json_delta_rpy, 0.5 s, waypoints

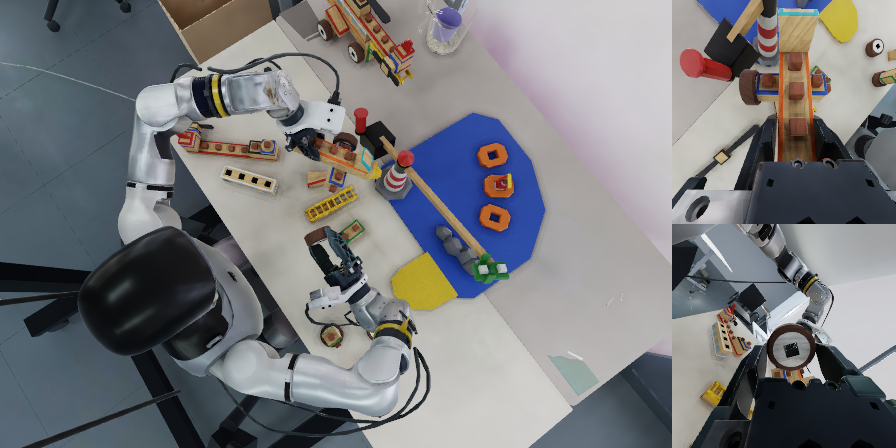R 217 -36 214, 5 98 21, 57 -20 80, 52. L 328 105 186, 17 -44 -88, -78 -61 15, 31. Camera 177 -135 900, 11 15 -98, 78 -63 0

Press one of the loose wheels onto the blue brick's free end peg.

{"right": {"position": {"x": 28.6, "y": -10.9, "z": 4.0}, "rotation": {"roll": 2.4, "pitch": 35.7, "yaw": -16.2}, "grip": 0.22}, "left": {"position": {"x": 0.0, "y": 0.1, "z": -0.1}, "rotation": {"roll": 0.1, "pitch": 0.0, "yaw": 0.0}, "grip": 0.00}}
